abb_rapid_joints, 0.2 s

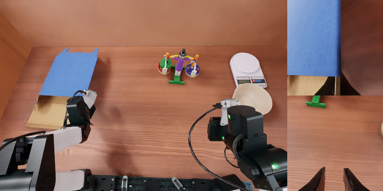R joints 15 44 45 -52 8 10, 225 -217 209, 64 1 -77, 2 -100 0, 24. L joints 6 90 22 32 -17 37, 347 345 73, 73 39 -55, -6 -77 -63, 2. Camera 49 6 752, 44 5 -90, 3 -100 -4
T_ROB_R: MoveAbsJ [15.1,44.3,44.8,-51.6,8.0,10.3], vmax, fine, tool0;
T_ROB_R: g_MoveTo 23.9;
T_ROB_L: MoveAbsJ [6.4,89.6,21.6,32.5,-17.3,37.2], vmax, fine, tool0;
T_ROB_L: g_MoveTo 2.5;

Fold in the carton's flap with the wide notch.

T_ROB_R: g_MoveTo 23.6;
T_ROB_L: MoveAbsJ [15.6,79.1,18.9,20.4,4.4,36.2], vmax, fine, tool0;
T_ROB_L: g_MoveTo 0.0;
